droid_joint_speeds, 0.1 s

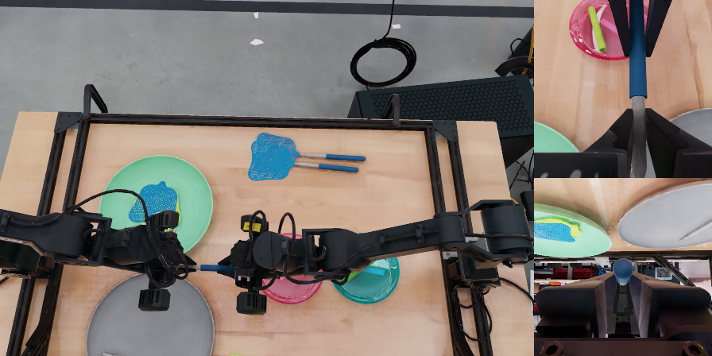R joints 3 108 65 6 2 3, -20 52 137, 0 82 -58, -100 1 1, 12. L joints -4 73 42 -17 -2 -2, -20 118 139, -1 -67 -74, -100 1 0, 8. Camera -189 -28 1021, 37 0 -93, 2 -100 1

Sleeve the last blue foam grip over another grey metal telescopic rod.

[0.01, -0.04, -0.02, 0.05, 0.00, 0.00, 1.00, 0.00, -0.05, 0.02, 0.00, 0.01, 0.00, 0.70]
